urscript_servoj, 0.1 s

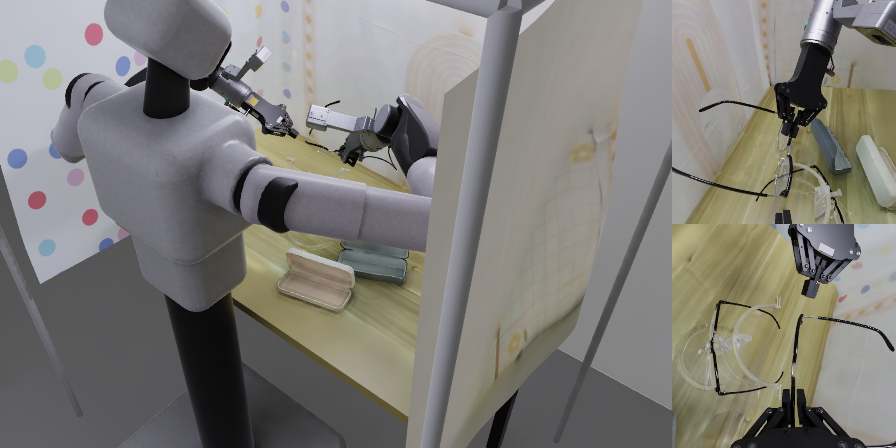R joints 73 55 -81 -108 18 9 43, 430 -13 238, 25 70 -67, 77 28 57, 6. L joints -8 48 7 -114 -19 31 -63, 408 118 242, 31 -79 -53, -95 -28 -14, 0. Camera -521 -787 1060, 59 49 -65, 64 -77 0
servoj([1.2691, 0.9562, -1.4112, -1.8927, 0.3179, 0.1609, 0.7423]) # right
rq_move(233) # right
servoj([-0.1468, 0.8359, 0.1274, -1.9961, -0.3261, 0.5331, -1.0927]) # left
rq_move(255) # left

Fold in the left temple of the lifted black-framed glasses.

servoj([1.2356, 0.9863, -1.4192, -1.9105, 0.2445, 0.1299, 0.6393]) # right
rq_move(255) # right
servoj([-0.4227, 0.8259, 0.3035, -1.8597, -0.2645, 0.6413, -1.1832]) # left
